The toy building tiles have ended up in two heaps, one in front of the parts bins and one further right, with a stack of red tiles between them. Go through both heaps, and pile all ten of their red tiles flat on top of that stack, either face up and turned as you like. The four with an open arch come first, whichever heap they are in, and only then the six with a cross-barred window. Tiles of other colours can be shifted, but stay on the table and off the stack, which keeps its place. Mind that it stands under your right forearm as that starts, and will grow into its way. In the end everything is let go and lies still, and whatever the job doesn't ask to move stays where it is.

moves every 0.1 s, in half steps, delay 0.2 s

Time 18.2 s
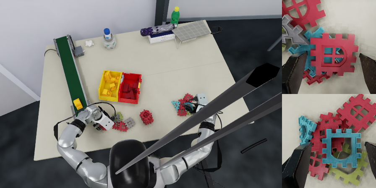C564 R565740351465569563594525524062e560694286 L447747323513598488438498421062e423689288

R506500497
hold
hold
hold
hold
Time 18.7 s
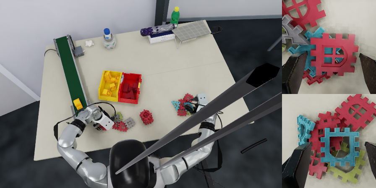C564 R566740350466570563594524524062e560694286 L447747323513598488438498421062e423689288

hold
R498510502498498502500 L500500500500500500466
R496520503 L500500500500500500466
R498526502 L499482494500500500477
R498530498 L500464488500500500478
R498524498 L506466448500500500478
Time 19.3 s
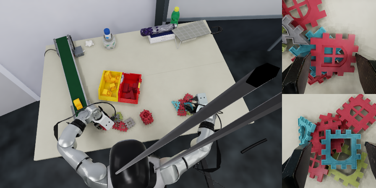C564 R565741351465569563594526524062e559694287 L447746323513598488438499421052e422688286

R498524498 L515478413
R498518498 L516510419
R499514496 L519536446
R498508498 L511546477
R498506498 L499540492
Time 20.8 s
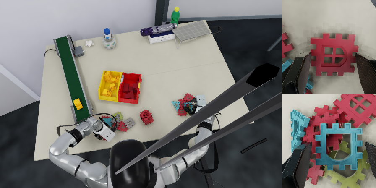C564 R565745351465570562594526524062e558696288 L449748310514598488438499421052e417687280

hold
R500500498500500500466 L500500500500500500514
R500500498500500500466 L500498500500500500512
R500486498500500500477 L500478500500500500509
R502472498500500500477 L500460500
R522458487497500494477 L502452514500480500500
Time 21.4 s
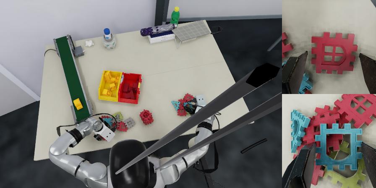C564 R565745351465570562593525525052e559695287 L449748310513598488438499421062e417686280

R539454477496500485490 L505456525498462498500
R570470458492498471490 L505470539498438498500
R588494443487496460490 L506482545498428498500
R583520446487496462490 L504490549498420500500
R568532458490496468490 L500492548500418500500
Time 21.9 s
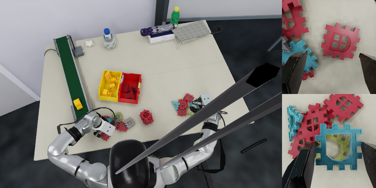C564 R576738345475577559596513524052e562691284 L450741315516598491463497407062e418684281

R537540476494498483490 L500494548502430500500
R522542487497502492490 L498496548502444498500
R509536495 L500500548502468498500
R511530495 L498504544502484500500
R511518493 L498500532504494500500
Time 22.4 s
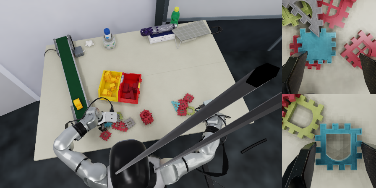C564 R582745340483582555596502527052e563692282 L451741323517598498506497400062e421686286

R511508493 L496498518
R509502495 L495494509
R509502495 L497494508
R507502495 L499494506
R509502495 L497494506
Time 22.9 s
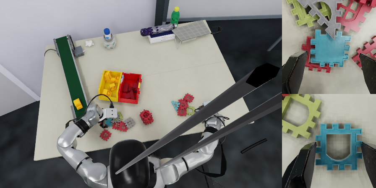C564 R583748340483582555596502527052e562694283 L451743327518598499511497401062e424687288

R504500497 L499494506
R504500499 L500496504
hold
hold
hold
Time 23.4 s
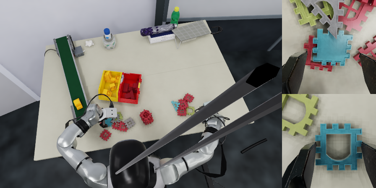C564 R584748339485582555597501526052e562694282 L451742327518598500511498401062e424687288

R500498500500498500514 L500510500
R500498500500498500512 L500520500
R500474500500500500509 L500528500
R500450500 L500530500
R459444519504494482500 L498528500
R417452538508486469500 L498526498500500502500
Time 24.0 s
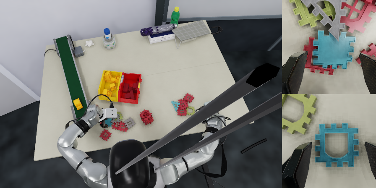C564 R585744339486583554597499526062e562692282 L451745328518598500511498401062e424688289

R366470556512474451500 L500518498
R347482565513472443500 L500510496
R360492557513476445500 L500506496
R386500542508480449500 L499506496
R434508524504490464500 L499506496
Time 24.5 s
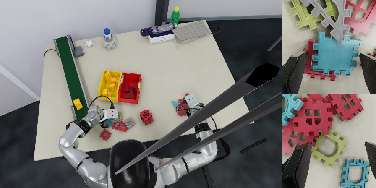C564 R559738351504580560586466539062e562690283 L450748328517598501511499401062e424690289

R453510520502496482500 L499506496
R480506512501500492500 L500504496
R491500507
R500496504
R495494505
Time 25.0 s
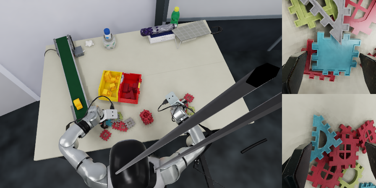C564 R551740354514578561578453542062e556696291 L450748328517599501511499401062e424690289

R493494505
R493494505
R495494505
R495494505
R496496503
R496498501
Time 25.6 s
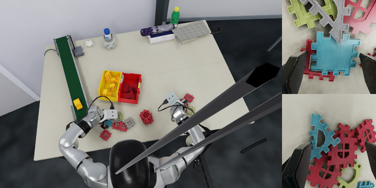C564 R550740354515577562577452542062e556696291 L450748328517599500511498401062e424690289

hold
hold
hold
hold
R498506500501502508491 L500500500498500500466
R498512500502506516491 L498500500498500500466
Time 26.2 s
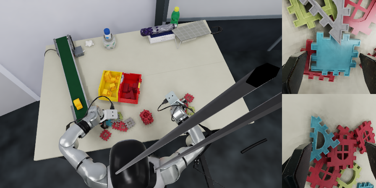C564 R550740354514577562577452542062e556696291 L450748328517599500511498401062e424690289

R496518500503510527494 L499480508500500500478
R496520500504512531500 L498460516500500500478
R496522501505510527500 L498464544500470500478
R496522503504506519500 L495478568500440500490
R498524504501504510500 L493492586500424500490
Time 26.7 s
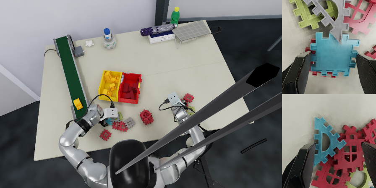C564 R549743354506577563586464536053e556698290 L450744331516599501514498401052e428689291

R500524500 L487494591502422502490
R502518498 L485508573502440502490
R504512497 L481520552502458502490
R504508497 L478526528502478502490
R504508497 L482526516502490502490
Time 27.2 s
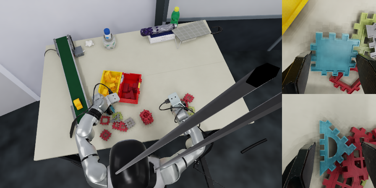C564 R548746355503577564588468534053e556700289 L453745345516599506553497416052e440690300

R504508497 L483516506
R502506496 L489506505
R500504498 L492498503
L492498503
L492498503
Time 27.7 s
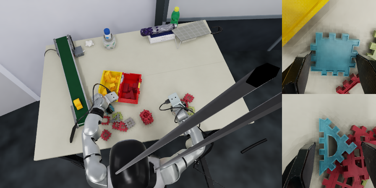C564 R549747355504577564588467534053e556700289 L451750347516598507560497420052e446693301

L492498503
L494498501
L496498501
hold
hold
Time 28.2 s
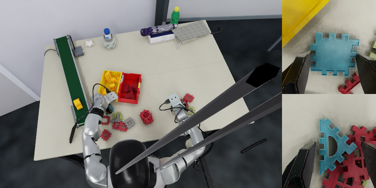C564 R549747355504577564588467534053e556700289 L450750348514599508560498420052e446693301

hold
hold
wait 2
R500500496500500500465 L500500500502500500514
R500502496500500500465 L502500500500500500512
R504478497502500500478 L502484498500500500509
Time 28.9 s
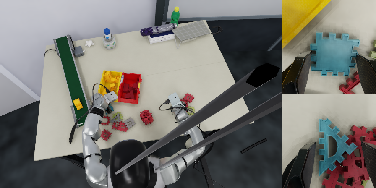C564 R549747355504577563588468534047e556700289 L450749348514599508560498420052e446693301

R506458497502500500485 L502468496
R543456481496508516485 L496460487500516500500
R574464471494516531485 L503466474498532500500
R608474461492526545490 L505480460498552500500
R618482458491528553490 L512488453500566500500
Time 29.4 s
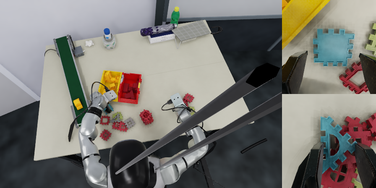C564 R556743350503581559591474532034e559697286 L448743346514599508555499416062e441690300

R620484461494528552490 L512494453500574498500
R620486461494528548490 L512500455498574498500
R595502466494520531490 L511504457498558498500
R574514471494514517490 L507506457500542498500
R541528477493506505490 L507508459500522498500
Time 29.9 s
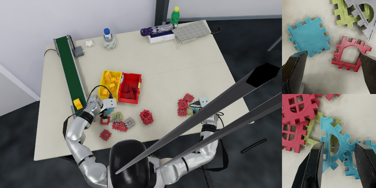C564 R577742342484582555598510515034e562691282 L449742338515599500514498401062e431687295

R529528481496504500490 L508510465500510496500
R520514488 L508508481
R511504495 L507504491
R510496497 L506498499
R508496497 L504498499
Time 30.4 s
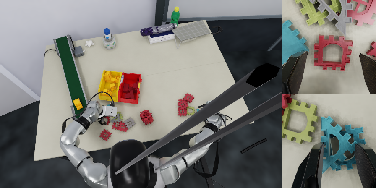C564 R583747340481582554598517510034e558694289 L449744331515599497499497400062e426687291

R508496497
R508496497
R506496499 L504498500
R504496500
R502496500
